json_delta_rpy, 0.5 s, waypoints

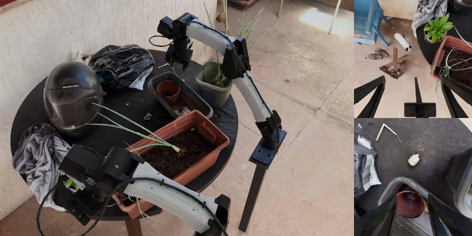R 477 -383 159, 16 -14 -98, -96 -24 -13, 53. L 279 355 310, 47 1 -88, 0 -100 -1, 98. Camera -146 610 1090, 36 -57 -73, -85 -53 0

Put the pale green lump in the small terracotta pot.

{"right": {"position": {"x": 26.0, "y": -58.2, "z": -100.0}, "rotation": {"roll": 11.1, "pitch": -0.2, "yaw": -29.3}}, "left": {"position": {"x": 0.2, "y": 0.2, "z": 0.2}, "rotation": {"roll": 0.0, "pitch": -0.1, "yaw": 0.0}}}
